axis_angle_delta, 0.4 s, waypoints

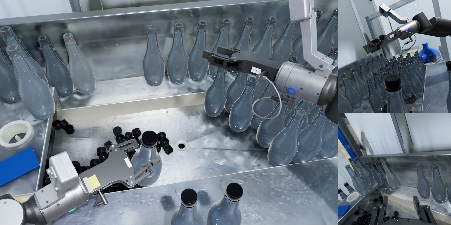R 546 -149 385, 75 64 -17, 56 -75 -34, 47. L 405 20 264, 40 -91 -4, -89 -38 -27, 37. Camera 107 26 746, 63 -11 -77, -16 -99 0

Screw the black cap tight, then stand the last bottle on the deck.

right position: 0.0 -0.1 0.0; gripper: 4.8
left position: -4.4 0.0 -4.0; rotation: -0.50 0.82 -0.29 12.2; gripper: 0.0
